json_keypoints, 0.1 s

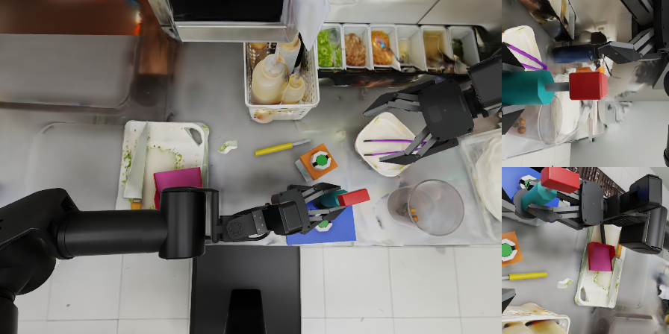R 404 -224 301, -18 69 -70, 97 26 1, 74. L 299 -179 211, 25 -95 -18, -97 -25 0, 30. Camera 293 -6 707, 14 -1 -99, 0 -100 1
{"right": {"points": [425.8, -306.3, 385.1, 358.6, -236.1, 300.4, 449.5, -211.6, 301.0]}, "left": {"points": [269.0, -64.7, 233.0, 274.7, -185.2, 211.3, 323.0, -172.5, 211.1]}}

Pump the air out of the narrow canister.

{"right": {"points": [426.9, -306.0, 383.1, 359.1, -235.9, 298.6, 450.7, -211.2, 298.8]}, "left": {"points": [275.3, -66.1, 234.5, 286.6, -185.6, 215.0, 323.9, -175.8, 215.1]}}
